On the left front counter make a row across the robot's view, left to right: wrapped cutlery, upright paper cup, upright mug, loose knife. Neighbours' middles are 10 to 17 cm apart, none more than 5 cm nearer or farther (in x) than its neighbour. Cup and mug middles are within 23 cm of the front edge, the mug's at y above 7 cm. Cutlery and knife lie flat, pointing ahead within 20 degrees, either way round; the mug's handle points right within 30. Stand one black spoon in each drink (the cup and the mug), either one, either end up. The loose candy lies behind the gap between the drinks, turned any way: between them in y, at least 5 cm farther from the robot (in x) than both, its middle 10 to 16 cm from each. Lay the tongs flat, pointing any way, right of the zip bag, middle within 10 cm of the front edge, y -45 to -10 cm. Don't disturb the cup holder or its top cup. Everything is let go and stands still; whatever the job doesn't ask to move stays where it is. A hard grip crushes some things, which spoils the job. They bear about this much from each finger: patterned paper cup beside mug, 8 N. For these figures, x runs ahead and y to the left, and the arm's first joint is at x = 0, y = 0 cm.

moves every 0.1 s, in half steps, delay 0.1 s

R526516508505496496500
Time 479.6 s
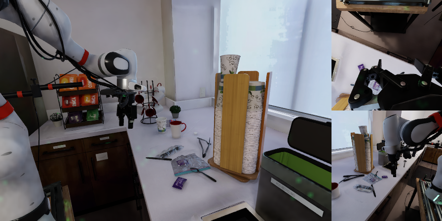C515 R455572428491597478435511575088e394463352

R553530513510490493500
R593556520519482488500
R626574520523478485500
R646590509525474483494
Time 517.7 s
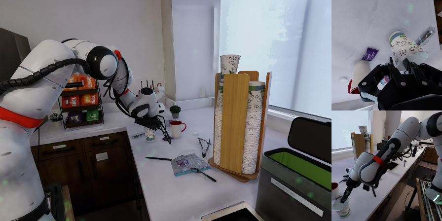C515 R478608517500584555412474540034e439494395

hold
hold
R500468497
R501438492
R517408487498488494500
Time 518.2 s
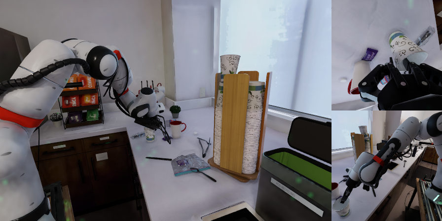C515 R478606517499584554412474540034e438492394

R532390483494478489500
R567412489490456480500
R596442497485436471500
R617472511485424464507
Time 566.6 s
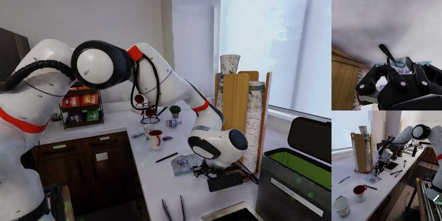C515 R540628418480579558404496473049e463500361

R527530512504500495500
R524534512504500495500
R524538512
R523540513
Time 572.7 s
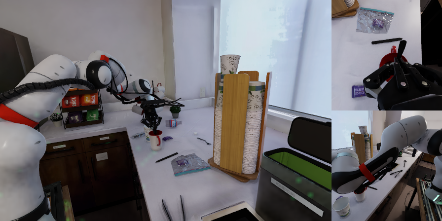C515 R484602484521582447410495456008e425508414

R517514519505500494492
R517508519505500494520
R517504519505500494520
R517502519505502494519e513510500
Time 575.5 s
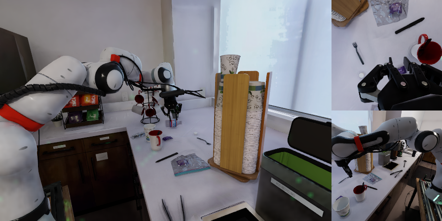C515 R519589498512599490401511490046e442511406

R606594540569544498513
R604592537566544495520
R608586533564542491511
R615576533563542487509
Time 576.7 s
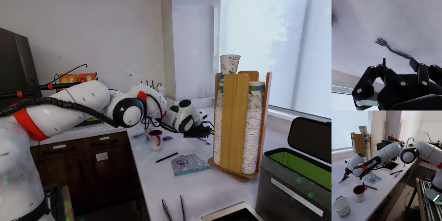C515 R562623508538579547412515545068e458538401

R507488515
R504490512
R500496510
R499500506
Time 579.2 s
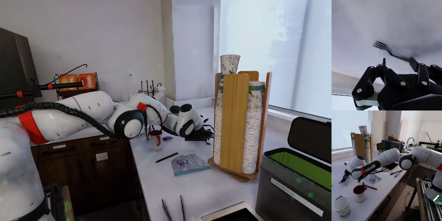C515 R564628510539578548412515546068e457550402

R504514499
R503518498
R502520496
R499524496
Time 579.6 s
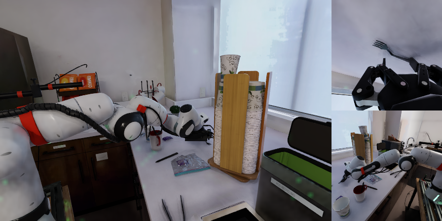C515 R564628511540578549413516546068e457552402

R499528496
R498532494
R498534494
R497538492
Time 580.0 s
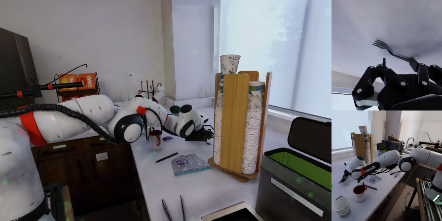C515 R565628511540577549413516546068e456554402

R496542491
R494546489
R500500500500500500500
R500500500
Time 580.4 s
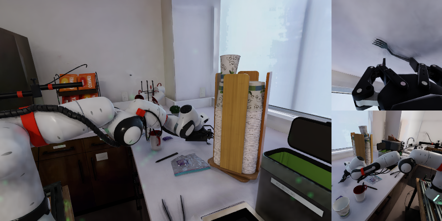C515 R565628512541577550413516547068e456556402

hold
hold
R502506496
R502510496
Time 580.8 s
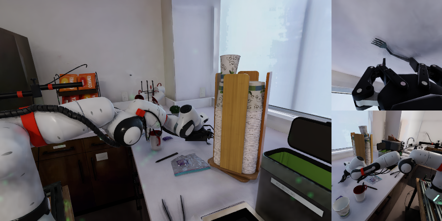C515 R565628512540577550413516546068e456557402

R502510496500500500460
R502510496500500500460
R502510496500500500460
R502512496500500500460
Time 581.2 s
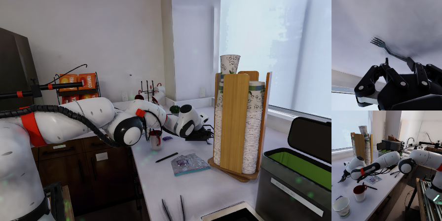C515 R565627512540577550413516546046e456557402

R502514493500502500460
R502514493500502500465
R501514494500502500474
R500516493498502501484
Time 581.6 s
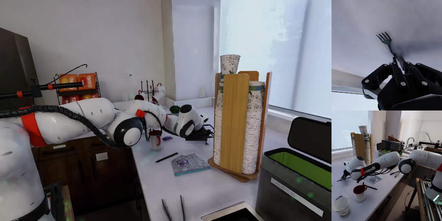C515 R565627512541576550413516546008e456558402

R501512494498500501492
R501512494498500501492
R501512494498500501492
R499512496
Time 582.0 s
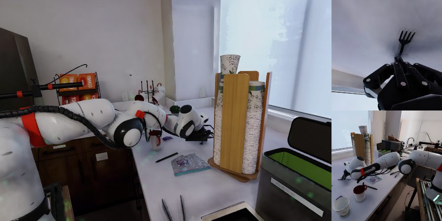C515 R565627512541576550413516546008e456558402

R496512495
R496512495e502496499
R496512495
R496512495
R496512495
R496512495
R496512495
R496512495
R496512495
R496512495
R496512495
R495482496
R494454495498502501492
R461432492490518513492
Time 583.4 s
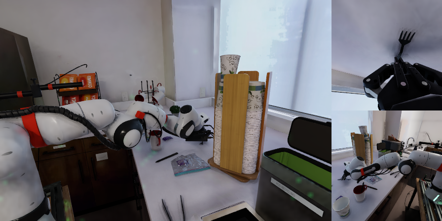C515 R565627512541576550413516546008e455556403

R430412491481534522492
R388402485471554532492
R358402475465566540492
R344406458465576547492
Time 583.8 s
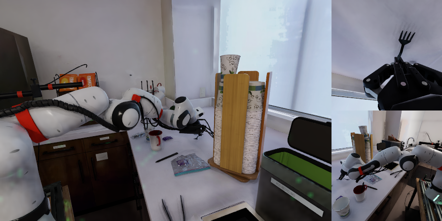C515 R553618516539586534421512560008e450541408

R343410443465580550492
R347418435470580553492
R351422437476580554492
R355424445481580555492
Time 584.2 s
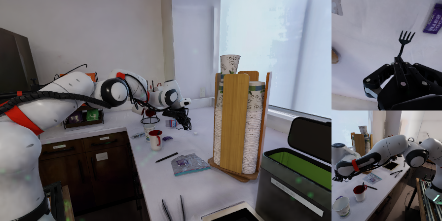C515 R528607511521598505446507584008e441527413

R358424455484580555492
R358424472490578556492
R356422489494578558492
R354422510499576558492
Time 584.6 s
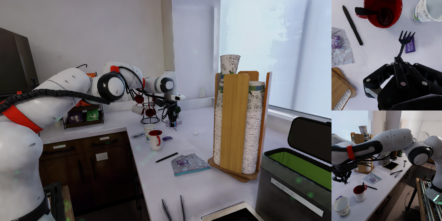C515 R505599507492600494480504598008e439523413

R357420526505576559492
R360418544511576560492
R362416553513576560492
R373438544512568556492
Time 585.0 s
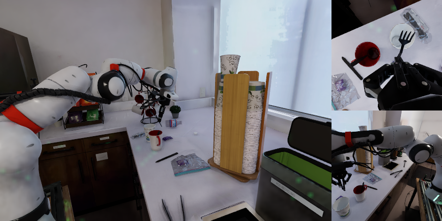C515 R483590515463593507516499599008e439519412

R388462538509560548492
R424512515504542532492
R450552498502528519492
R473572488500518510492
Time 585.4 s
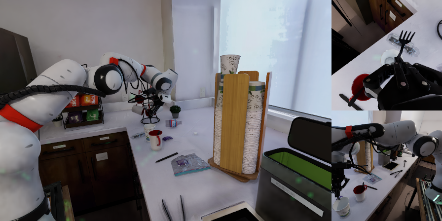C515 R471591521450584521536499593008e438514411

R483574485499512506492
R489554489501508504492
R492536493502506503492
R493524498504506502492
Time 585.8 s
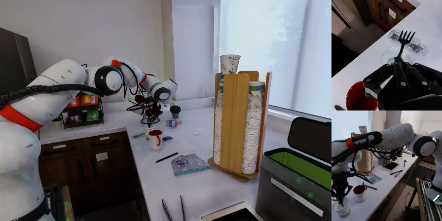C515 R470603519449583520539502592008e438514411

R497516500504506502492
R497506500504506502492
R497498500504504502492
R497492500504504502520
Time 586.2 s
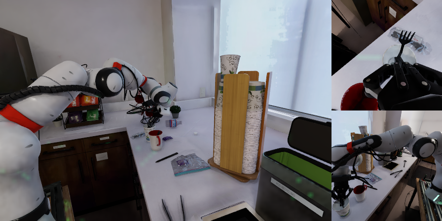C515 R470607519449583520539502592008e438516411

R496488501504504502520
R497486502504506502519
R498486501504506502511
R498488497
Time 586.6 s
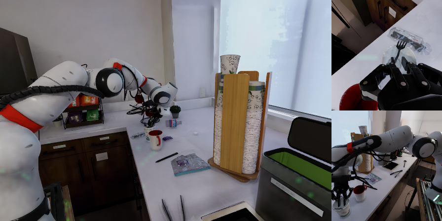C515 R470607520449583522540501592028e438515411

R497488492
R495488494
R496490495
R496494498
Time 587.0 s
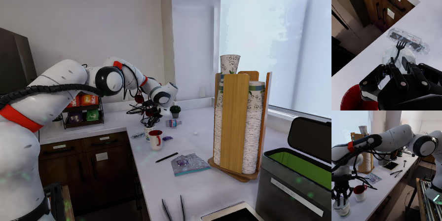C515 R469605519448582523542500591028e438514410

hold
hold
R501506502
R501504502
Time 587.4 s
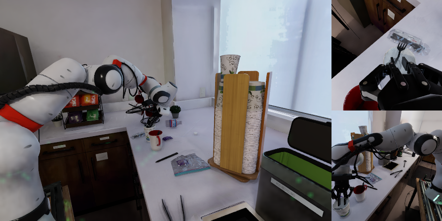C515 R469605519448582523542501591028e438513410

R502502503
R502502503
hold
hold
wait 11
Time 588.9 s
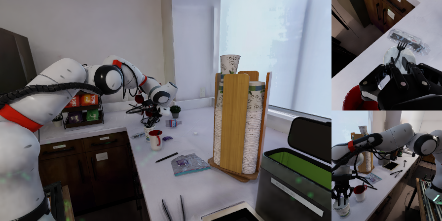C515 R469605519449582523542500591028e438513410

hold
hold
R508470494
R517442489
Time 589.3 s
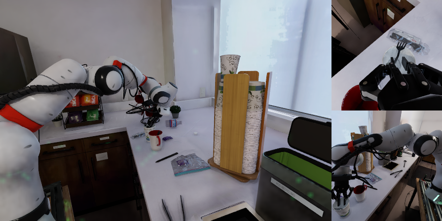C515 R470605520449583524542500591028e438513410

R520404480495496494500
R519376468490492487500
R498360451483480465534
R477354440476470445534
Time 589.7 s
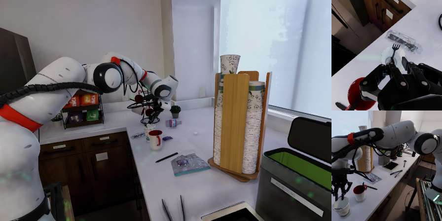C515 R474591519454586522539498592031e435508409

R457364437473466438540
R445378434474466437540
R452408431478474449538
R468434429482480461529
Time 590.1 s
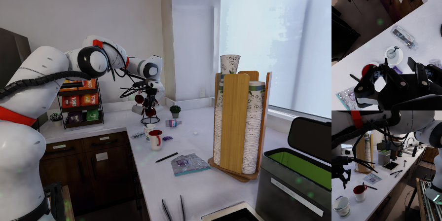C515 R468571516483598507521497598068e424496407

R490468437489488476520
R503490448493494488510
R507504457495498494500
R508508464
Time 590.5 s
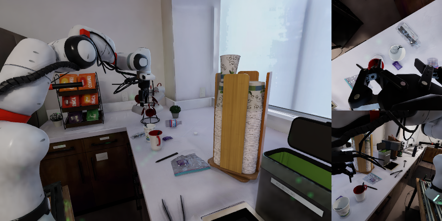C515 R466566512492600502517499599088e418490403

R504506469
R501502472
R498502474
R493504478
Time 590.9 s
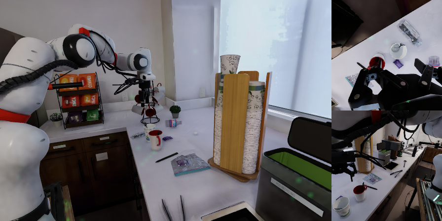C515 R467566511493600502517499599088e418488402

R493508485
R496510491
R499510498
R501506502
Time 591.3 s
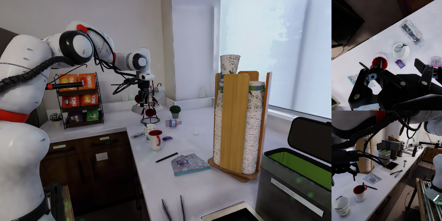C515 R466566508493600501517500599088e417487401

R502502503
R504500505
R504500505
R504500505
R504500505
R504500505
R504500505
R504500505
R504500505
R504500505
R502500503
hold
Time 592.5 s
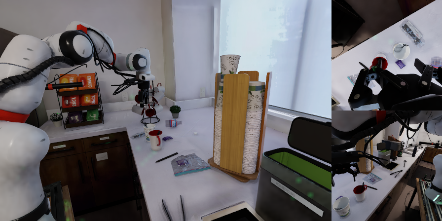C515 R466567508493600501516500599088e417487401

hold
hold
hold
hold
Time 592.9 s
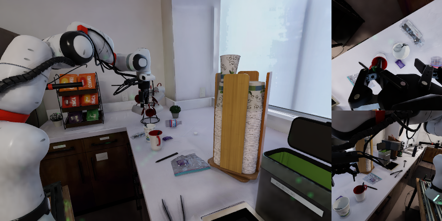C515 R466567509493600501516500599088e417487401

hold
hold
hold
hold
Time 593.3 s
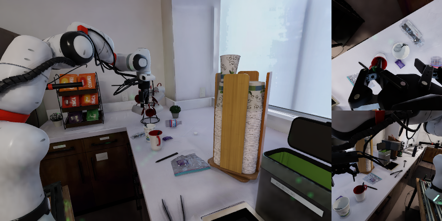C515 R466567509493600501516500599088e417487401

hold
hold
hold
hold
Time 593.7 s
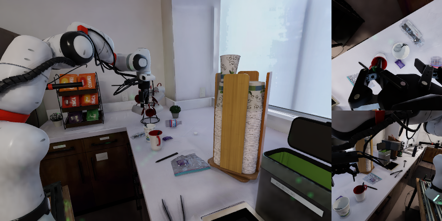C515 R466567509493600501516500599088e417487401

hold
hold
hold
hold
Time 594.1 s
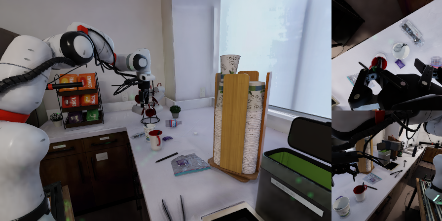C515 R466567509493600501516500599088e417487401

done
